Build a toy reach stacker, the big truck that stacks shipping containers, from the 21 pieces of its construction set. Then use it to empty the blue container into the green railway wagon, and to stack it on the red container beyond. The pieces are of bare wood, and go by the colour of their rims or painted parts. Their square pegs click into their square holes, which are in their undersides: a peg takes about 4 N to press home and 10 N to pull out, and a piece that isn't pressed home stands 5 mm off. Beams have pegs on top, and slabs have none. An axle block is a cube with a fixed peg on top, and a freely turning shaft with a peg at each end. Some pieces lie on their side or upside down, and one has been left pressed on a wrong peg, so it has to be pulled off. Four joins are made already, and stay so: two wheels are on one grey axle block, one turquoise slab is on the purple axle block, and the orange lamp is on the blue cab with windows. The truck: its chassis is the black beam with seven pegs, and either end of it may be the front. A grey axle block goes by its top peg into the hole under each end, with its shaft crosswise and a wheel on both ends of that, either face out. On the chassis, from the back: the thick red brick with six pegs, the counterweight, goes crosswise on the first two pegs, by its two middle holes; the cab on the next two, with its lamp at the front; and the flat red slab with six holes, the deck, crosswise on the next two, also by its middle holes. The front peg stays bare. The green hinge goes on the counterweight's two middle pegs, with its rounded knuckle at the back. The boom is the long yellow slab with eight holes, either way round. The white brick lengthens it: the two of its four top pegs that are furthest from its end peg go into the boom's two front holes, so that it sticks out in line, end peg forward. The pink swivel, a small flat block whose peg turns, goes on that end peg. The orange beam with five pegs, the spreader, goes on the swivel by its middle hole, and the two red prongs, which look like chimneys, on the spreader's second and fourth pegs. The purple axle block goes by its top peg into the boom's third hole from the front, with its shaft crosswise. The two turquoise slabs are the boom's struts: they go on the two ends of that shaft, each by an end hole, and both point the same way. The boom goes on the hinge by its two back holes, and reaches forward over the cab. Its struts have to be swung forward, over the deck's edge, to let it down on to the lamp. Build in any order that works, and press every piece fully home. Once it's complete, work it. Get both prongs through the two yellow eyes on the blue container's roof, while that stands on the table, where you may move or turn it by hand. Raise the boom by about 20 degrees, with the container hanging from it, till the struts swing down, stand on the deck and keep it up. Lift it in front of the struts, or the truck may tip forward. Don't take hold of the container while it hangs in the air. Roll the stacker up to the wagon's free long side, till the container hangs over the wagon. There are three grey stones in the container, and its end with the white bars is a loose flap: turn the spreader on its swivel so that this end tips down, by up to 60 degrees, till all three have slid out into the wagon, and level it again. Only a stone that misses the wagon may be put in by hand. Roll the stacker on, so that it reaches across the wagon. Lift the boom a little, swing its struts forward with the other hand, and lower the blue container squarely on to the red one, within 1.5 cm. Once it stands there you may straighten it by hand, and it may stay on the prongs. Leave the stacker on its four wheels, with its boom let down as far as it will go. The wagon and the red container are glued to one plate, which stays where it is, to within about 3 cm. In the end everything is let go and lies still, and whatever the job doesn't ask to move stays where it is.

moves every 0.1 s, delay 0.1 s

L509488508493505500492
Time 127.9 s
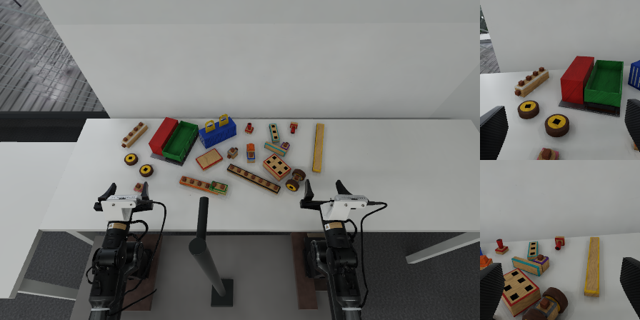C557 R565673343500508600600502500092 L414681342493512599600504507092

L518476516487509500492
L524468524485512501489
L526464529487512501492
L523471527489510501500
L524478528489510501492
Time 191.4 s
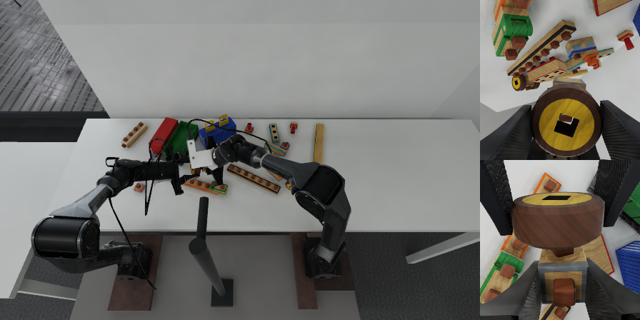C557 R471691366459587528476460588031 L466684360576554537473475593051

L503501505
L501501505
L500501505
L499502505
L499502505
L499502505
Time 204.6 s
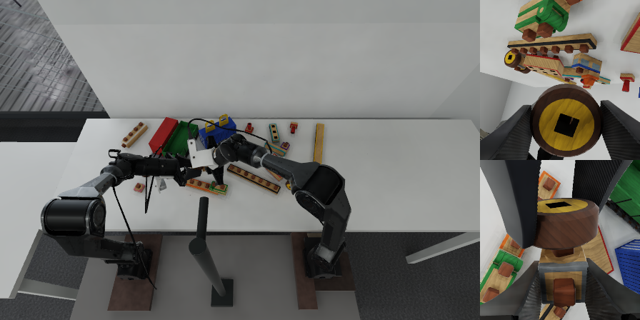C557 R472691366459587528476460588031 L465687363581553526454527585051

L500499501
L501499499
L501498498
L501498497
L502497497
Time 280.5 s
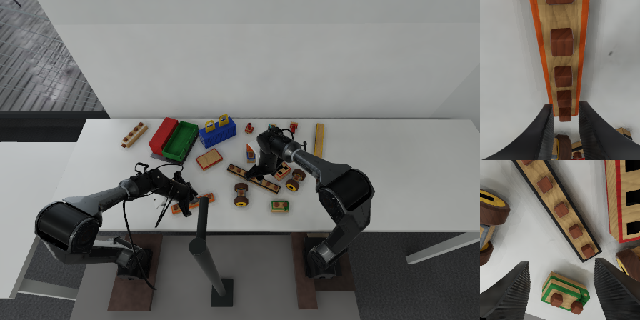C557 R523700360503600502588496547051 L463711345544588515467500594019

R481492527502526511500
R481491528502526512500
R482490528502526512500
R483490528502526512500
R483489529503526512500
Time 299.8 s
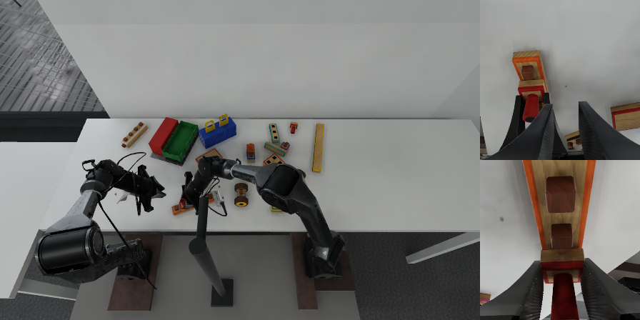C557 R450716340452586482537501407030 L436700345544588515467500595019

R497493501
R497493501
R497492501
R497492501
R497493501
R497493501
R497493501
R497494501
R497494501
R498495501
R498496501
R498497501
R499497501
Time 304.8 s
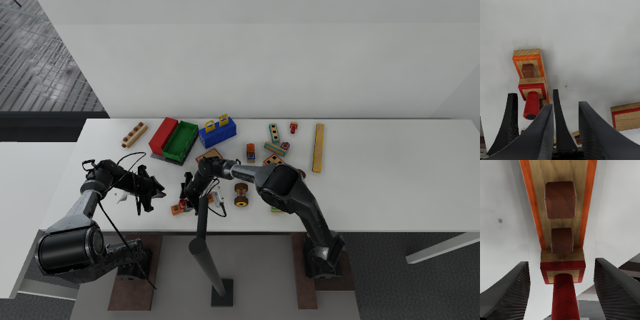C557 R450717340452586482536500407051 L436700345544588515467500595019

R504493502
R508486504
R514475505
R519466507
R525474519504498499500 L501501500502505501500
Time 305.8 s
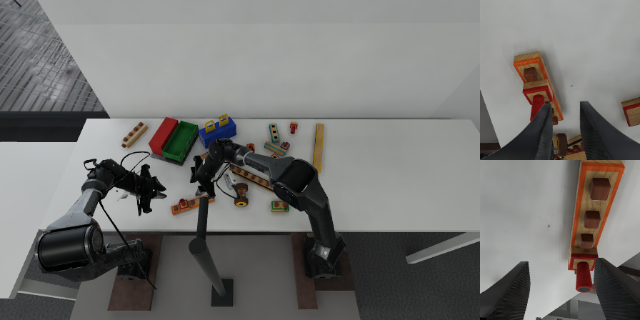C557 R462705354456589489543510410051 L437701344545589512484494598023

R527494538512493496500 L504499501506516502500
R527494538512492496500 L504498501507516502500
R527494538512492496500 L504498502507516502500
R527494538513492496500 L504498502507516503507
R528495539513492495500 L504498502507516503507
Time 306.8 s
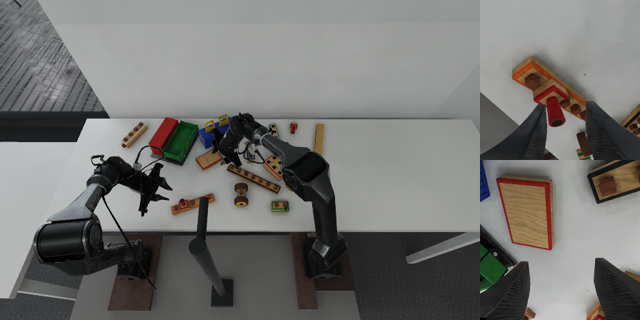C557 R483699383464593510561531427051 L441702343545589507527480594029

R531500539512492493500 L501499501507517503506
R531501538512492493500 L501499501507516503500
R534502537511492492500 L502499501507516503500
R537503536511492492500 L502499501507517503500
R537503534510492491500 L502499501507517504500
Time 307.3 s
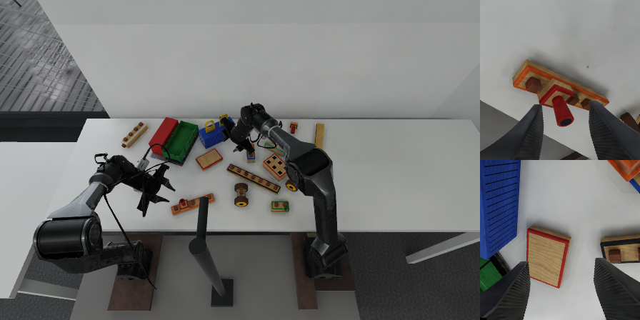C557 R494699397469593518570535438051 L442703342544590504547473584035

R540505531509492490500 L501499502507517504506
R542506529509492489500 L501499502507517504506
R542506526508492488500 L501499502508516503500
R544507525507493487500 L501499502508516503500
R545507525507493487500 L501499503508517503500
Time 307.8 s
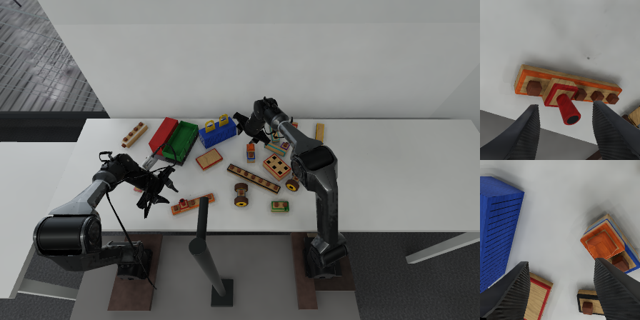C557 R509700406478595523580531448051 L443703341542591501565469569040

R545507524507493487500 L501499503508517504500
R546507525507492487500 L501499504508517504506
R546506526507492487500 L501499504508516504506
R545506526507492487500 L501499504508516503500
R546506526508493487505 L501499505509516503500
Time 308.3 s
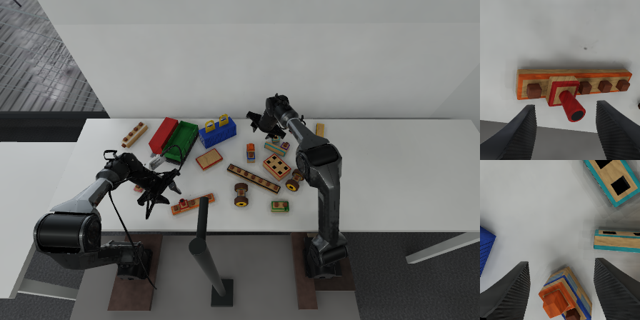C557 R526703413488596526588522458051 L445704340539592499579467551046

R547505526508492486505 L501499505509517503500
R546504527508492487500 L501499506509516504500
R547505527508492486500 L501499507510516504506
R547504527509492486500 L500499507510516504506
R546503527509492486500 L500499507510516503500
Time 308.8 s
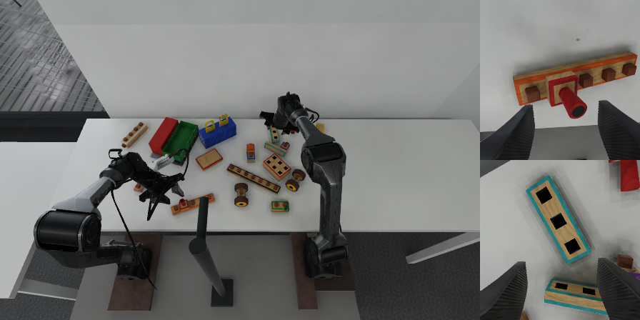C557 R542706420499595531594512467055 L446705339537593497589466529051

R547502527509492486500 L500499507510516503500
R546502527508492486500 L501498508510515503500
R542501525508493487500 L500498508510514503500
R534499522507494489500 L500498508508511503500
R523496516506495492500 L500498508510514504500
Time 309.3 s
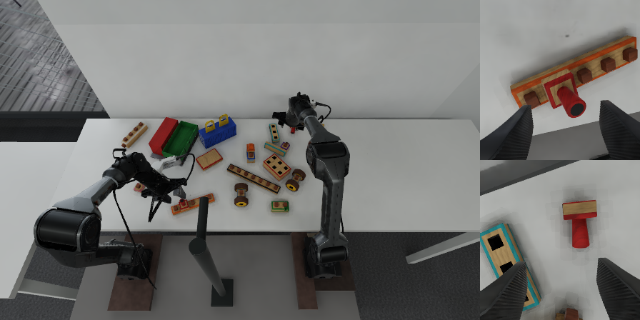C557 R557709427508593536597502475055 L447705339535594496594466509051

R514495512505496494500 L501499508511519504500
R509494510505497495500 L502499508513522504500
R508494510505498496500 L503499509513523504500
R508494510505498496500 L503499509514524504500
R508494510505498496500 L503498509514524504500
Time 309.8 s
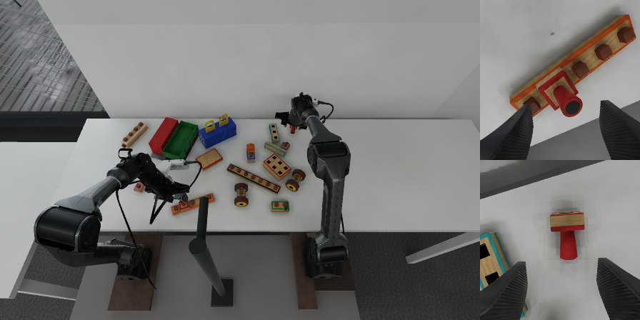C557 R559709428509592537597500477055 L448706338530595496593469479051

R507495508504498497500 L503498509514524504500
R505496505503499498500 L503498510514524504500
R503498502 L503498510514524504500
L503498510514524504500
L504498511514524503500
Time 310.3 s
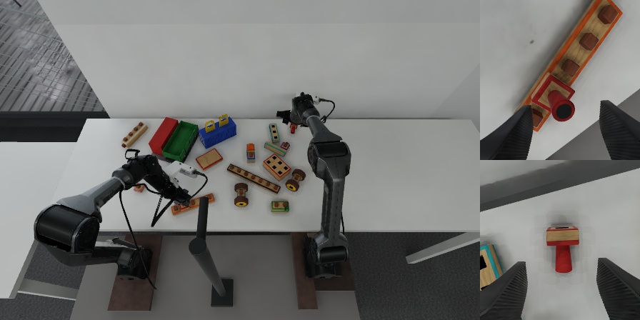C557 R560708431511591541598498478055 L450707337526597497581477446051

L504498511514524503500
L504497511515524503500
L504497511515524503500
L504497511515524503500
L504497511515524503500
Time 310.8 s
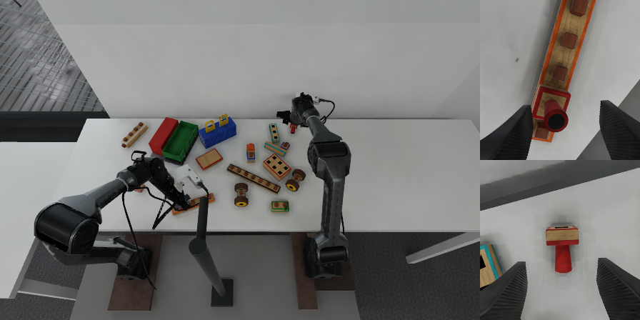C557 R560709430511591541598498478055 L451708338523597500559486420051

L504497511515524503500
L504497510515524503500
L503497510512516502500
L501496510509509501500
L500496511508503500500
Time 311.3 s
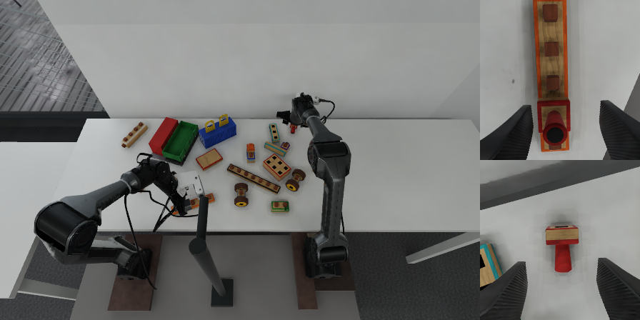C557 R560708430511591541598498478055 L453709338521598503536495407051

L500495511507502500500
L500495511507501500500
L499495510507501500500
L500496509506501499500
L500496506504501499500
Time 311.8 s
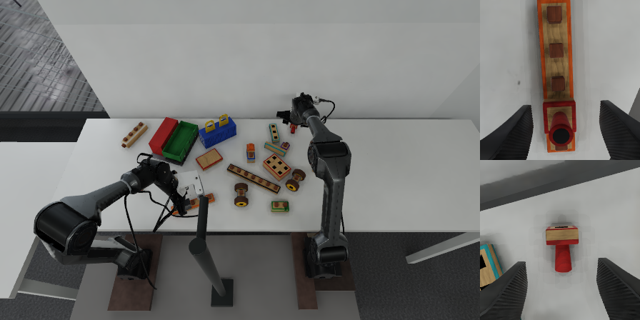C557 R560708430511591541598498478055 L453708340521598507535499406051

L500497503
L500498502
L499499501
hold
hold
hold
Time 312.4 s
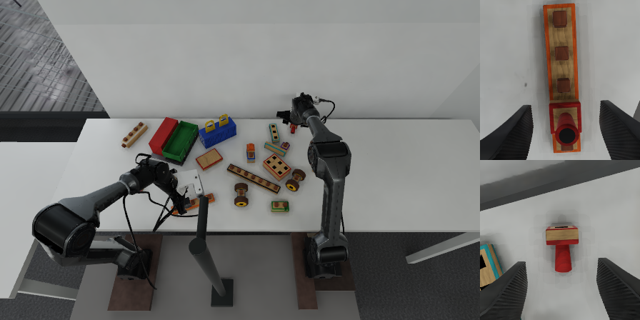C557 R560708430511591541598498478055 L453708341521597509534501406051

hold
R502512508 L504515502
R505525515502500500500 L508529503
R504523514 L508527502
R504527514 L509528501
R504527515 L510528501
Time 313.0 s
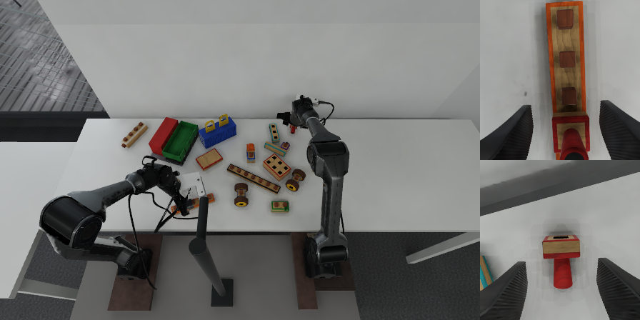C557 R562715433511590542598499478055 L454715342521597510534502406051

R503521514 L508525500
R502516511 L506519499
R501508507 L504511498
R500503505 L503506497
R500500504 L502504497
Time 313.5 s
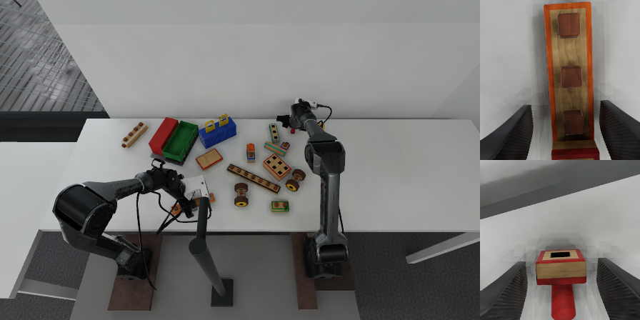C557 R562721436511590542597499478055 L456721343522597510535502406051

R500500503 L501503497
L501503497
L501503497
R500501501500499500460 L501503497499500500460
R500500501500499500460 L501502498500500500460
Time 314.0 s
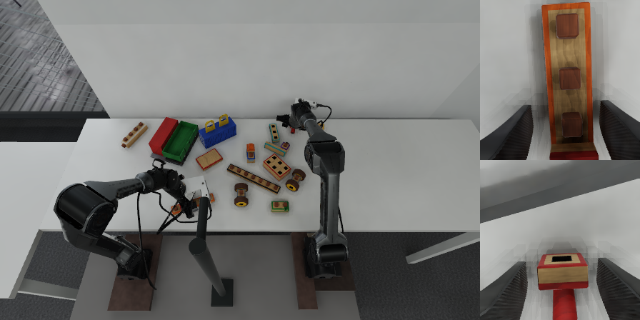C557 R563721437511590542598499478041 L456722343522597509535501406037

R500499500500500500460 L500501499500500500464
R500500500500500500471 L500501499500500500470
R499500500500500500471 L500501499500500500470
R499500500500500500471 L500501499500500500470
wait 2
R496486495499501502490
R493472491498502504490
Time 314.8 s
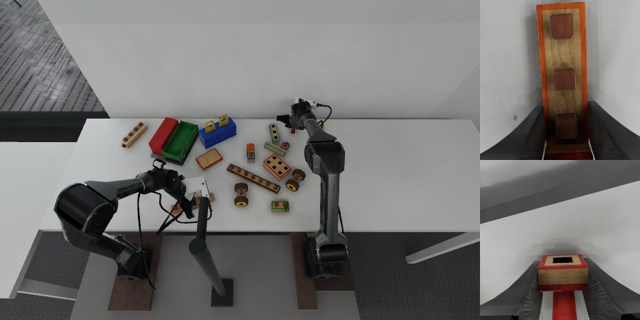C557 R563721437511590542598498478031 L456722343522597509535501406031

R493472491498502503490
R484473483497503507490
R475478475495504510490
R469481468493505513490
R474488474494504510490
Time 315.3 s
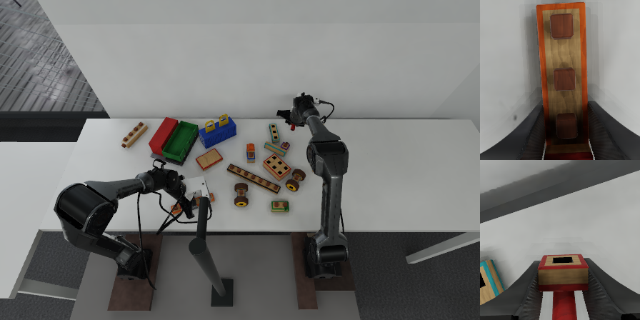C557 R558710432505592539596506473031 L456722343522597509535501406031

R473490473493504511490
R472489469492505512490
R468488464491506514490
R473491472492505511490
R472491472492505511490
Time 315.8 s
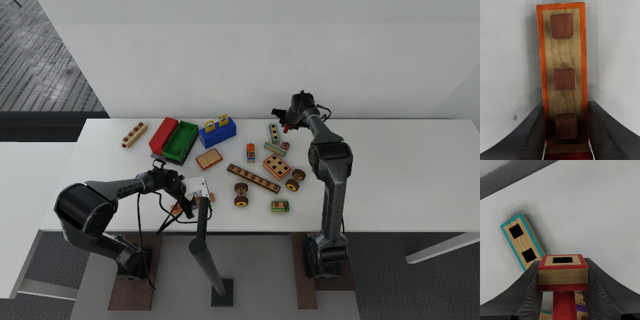C557 R549704422495594533592517466031 L456722343522597509535501406031

R470491468491505512490
R466489462490506514490
R473493470492504512490
R472493470491504512490
R470493467490505513490
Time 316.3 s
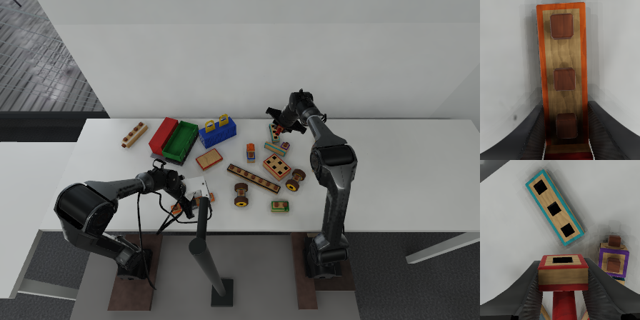C557 R540698413485595528587526459031 L456722343522597509535501406031

R466491462488506515490
R472495469490504512490
R471494469490504512490 L500491499
R468494466489504513490 L500482499
R464492461488505515490 L500473498
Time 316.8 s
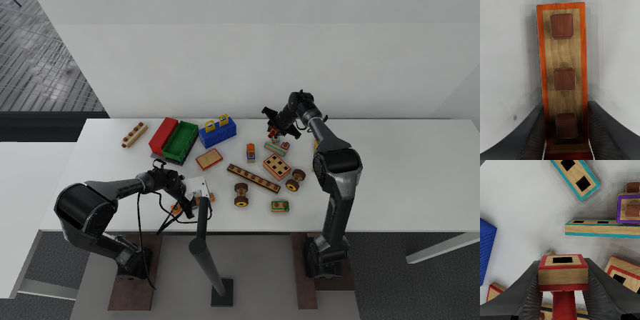C557 R531692404474594524579535450030 L456721342522597510535502406031

R470496468489504512490 L500476500
R470495468489504512490 L503472503503501499490
R468494465488504514490 L506468506505501498490
R464492460487505516490 L509461509507502496490
R470496468489503512490 L507470507505501497490
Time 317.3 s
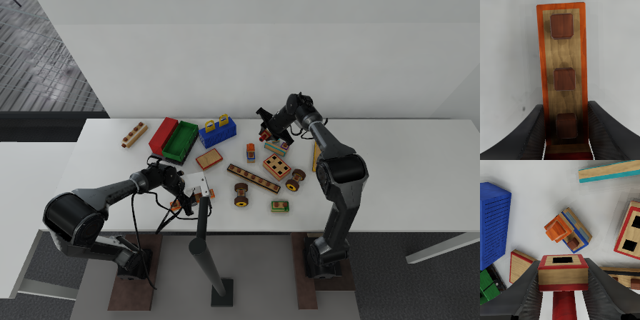C557 R521685394462590520570542442030 L458711343524596512533504406031

R470496468488504513490 L510474509507502496490
R467495465487504514490 L513475511510503495490
R463493460486505516490 L517472515512504493490
R469496469488503513490 L514477514511503494490
R469495470488504513490 L515476517512502494490
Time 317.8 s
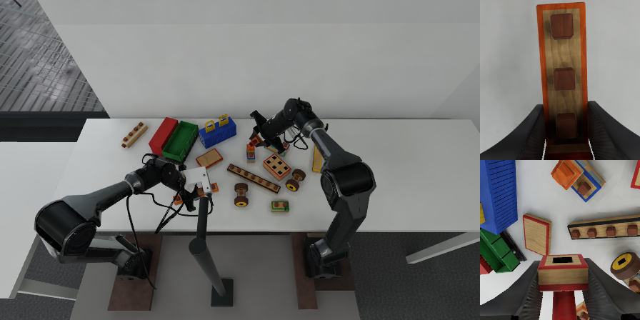C557 R511680383451586516560546435030 L462704346529594519530510405031

R467494468488504514490 L518474518514502492490
R464492464487506516490 L521470521516503491490
R469495471488504514490 L517474518513502492490
R469495471488504514490 L518473519513502492490
R467494469487504515490 L520470520514503491490
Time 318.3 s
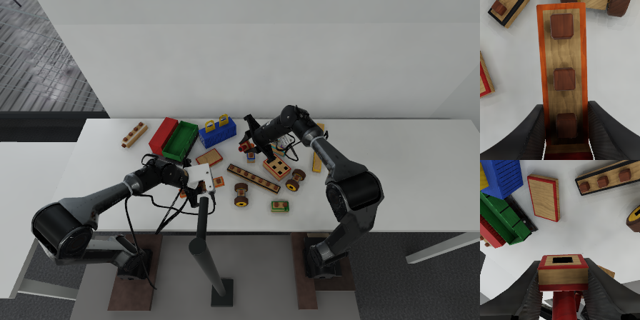C557 R503674374441579515549550428030 L468700349535589528526519405031

R463491465486505516490 L523467522517503490490
R469495472488504513490 L518470519514502491490
R469494472487504514490 L518469520515502491490
R469494471487504514490 L519468520515502490490
R469494472487505514490 L520466521515502490490
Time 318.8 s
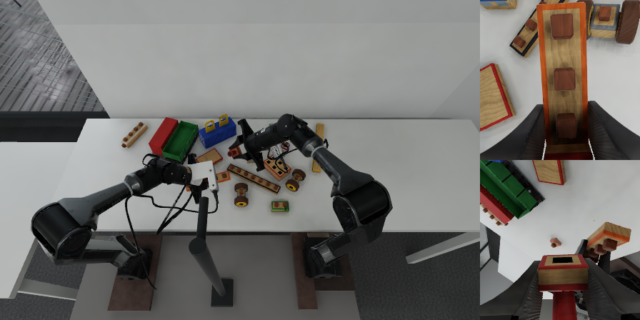C557 R493669364431571514536551422030 L474695354543583536522529407031

R470495473487504513490 L518467520514501490490
R478499481488503510490 L513471517512500492490
R485506489489502507490 L513472517512500492490
R489511494490501505490 L514471517512500492490
R490513495491500505490 L514470518513500491490
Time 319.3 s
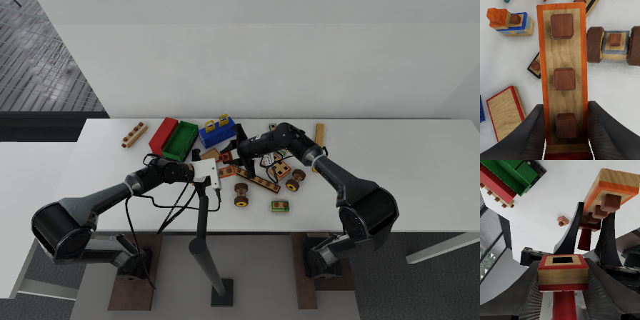C557 R487666358426565514529551419030 L478691357549577541521535409031

R490513496491500505490 L513471518512500492490
R491513496492500505490 L512473517511500492490
R492513497491500504490 L511474516510499493490
R492513498491500504490 L510474516510499493490
R492512498491500504490 L510474516510499493490
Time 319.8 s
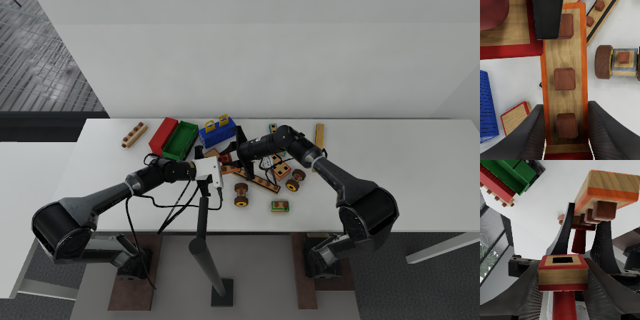C557 R487667358424564514527551418030 L481688359553572544520540411031

R492513498491500504490 L509476515510499494490
R492513497491500503490 L507478514508498494490
R493512497491500503490 L505479513507497495490
R493512497491500503490 L504480513507497495490
R493512497491500503490 L504480513507497495490
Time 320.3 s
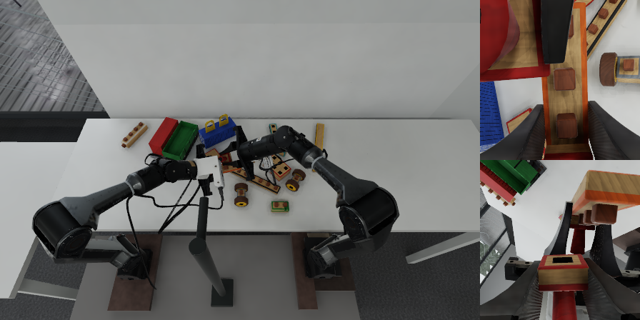C557 R487667358424563515527551418030 L483687360555570546520542411031

R492511497491500503490 L504480513507498495490
R493509497493500502490 L503483510505498496490
R495505497495499502490 L501488506503499498490
R497502497497499501490 L499493503
R499500497 L498496502
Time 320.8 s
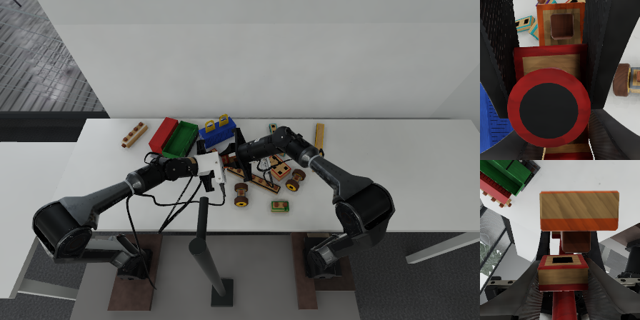C557 R485670358422562511525547415030 L484683363557566550523545414031

R500500497 L498498501
L499498500
L500498500
hold
hold
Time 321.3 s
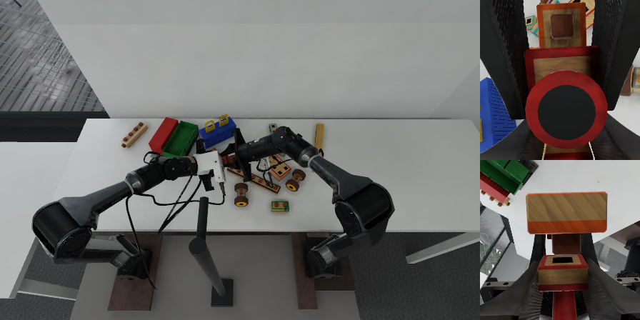C557 R485670358422562511525546415030 L484682363557565550523546414031

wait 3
R500503501499500501490
R500506502499499502490
R501508502498498502490
R501507502
R500504501
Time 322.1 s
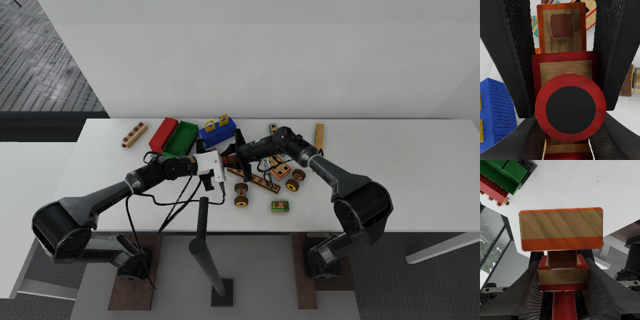C557 R485672358421561509525545414030 L484682363557565550523546414031

hold
R500503500
R501504501
R501505501
R502505501
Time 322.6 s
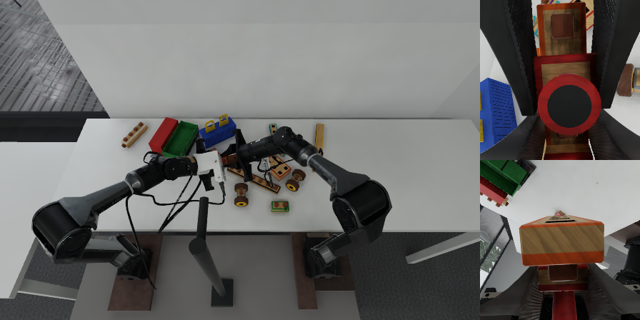C557 R486673359421561509525545414030 L484682363557565550523546414031

R501503501
R501503500
R500503500
R500502499
R500502499
R500502499
R500502499
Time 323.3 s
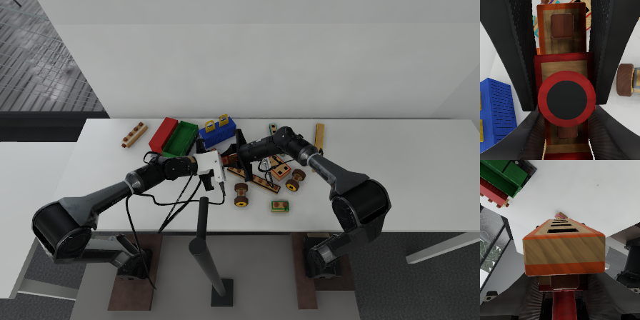C557 R486673359421561509525545414030 L484682363557565550523546414031

hold
hold
hold
R502504502500500499490 L500498500501500499490
R505507505501500498490 L500496500
R507511507501501497490 L501493500502500498490
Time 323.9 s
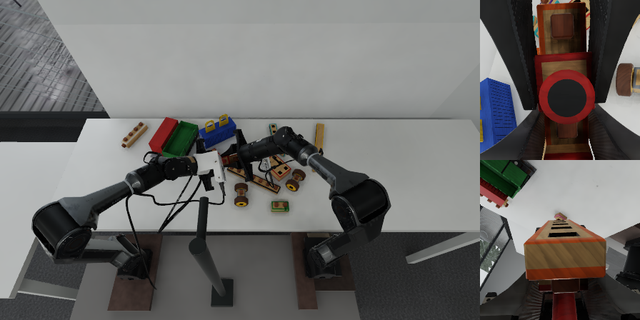C557 R486674360421561508525545414030 L484682363557565550523546414031

R508513508501502497490 L501490500502499497490
R510516510500503496490 L501487501503499497490
R511518511500503495490 L502485501504499496490
R510517510500503495490 L502485501504500497490
R510516509500503495490 L501485501504500497490
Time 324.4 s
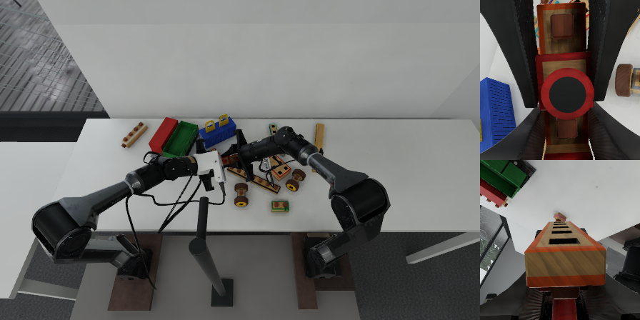C557 R486674360421560508526545415030 L484682363557566550524545414031

R510516509500503495490 L502485501504500497490
R510516509500503495490 L502485501504500497490
R507511506500502497490 L501490501503500498490
R504506504500501498490 L500494501502500499490
R503504503 L500496501
R502502501500500499490 L500499501501500500490
R501500500500500500490 L500501501
R500498499 L499502501
R499496498501500501490 L499504500500500501490
R498495498 L499505500
R499496499 L499504501
R499496499 L499504501
R500498500 L499502501
R501500501501501500490 L500500501501500500490
hold
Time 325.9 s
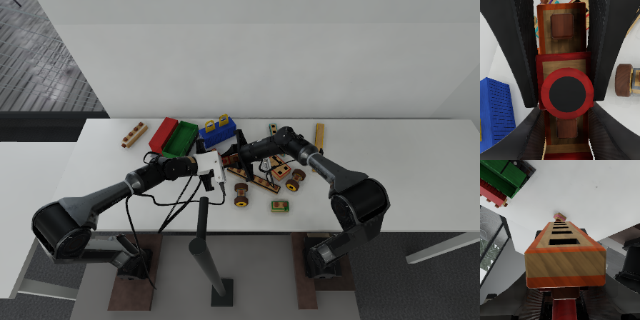C557 R486674360421560508526545415030 L484682363557565550524545414031

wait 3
R502502501501501498490 L500497501
R504505503501501497490 L500494501502500499490
R507510507501502496490 L501489502503500498490
R510515510501503495490 L501485502504500497490
R512519512501503493490 L502481502505500496490
R514522514501504492490 L502478502505500495490
R514521514501504493490 L502478502505499495490
R513520513501504493490 L502479502505499496490
R513520513501504493490 L502479502505499496490
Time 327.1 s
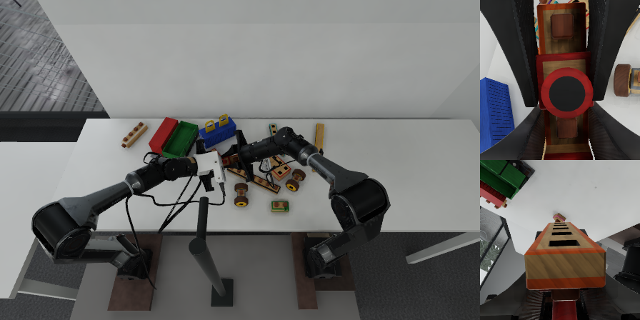C557 R487675360421560508525545414030 L484683362557566550524545414031

R513520513501504493490 L502479502506500496490
R509513509501503496490 L501485503504500497490
R505507506501502498490 L501492503503500499490
R503504504501501498490 L500496502502500499490
R502501502501500499490 L500498502501500500490
